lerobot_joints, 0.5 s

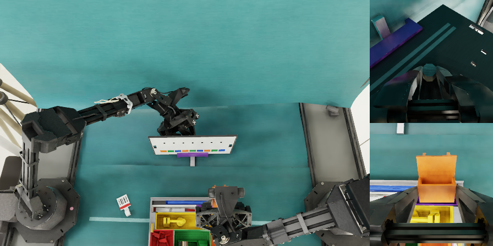R joints 17 16 17 -39 74 121, 17 -90 113, 64 2 -77, 3 -100 0, 47. L joints 43 30 0 -59 63 -5, 219 -2 107, -46 -63 -62, 0 -70 72, 17. Camera -147 -4 1031, 42 3 -91, 2 -100 -2
{"right_j1.pos": 17.0, "right_j2.pos": 15.6, "right_j3.pos": 16.7, "right_j4.pos": -39.1, "right_j5.pos": 74.0, "right_j6.pos": 121.4, "right_grip.pos": 78, "left_j1.pos": 43.1, "left_j2.pos": 30.2, "left_j3.pos": 0.4, "left_j4.pos": -59.2, "left_j5.pos": 63.4, "left_j6.pos": -4.5, "left_grip.pos": 28}

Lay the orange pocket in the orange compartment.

{"right_j1.pos": 14.8, "right_j2.pos": 11.2, "right_j3.pos": 13.3, "right_j4.pos": -16.7, "right_j5.pos": 69.7, "right_j6.pos": 109.6, "right_grip.pos": 57, "left_j1.pos": 43.9, "left_j2.pos": 30.3, "left_j3.pos": 0.6, "left_j4.pos": -58.3, "left_j5.pos": 63.3, "left_j6.pos": -5.2, "left_grip.pos": 0}
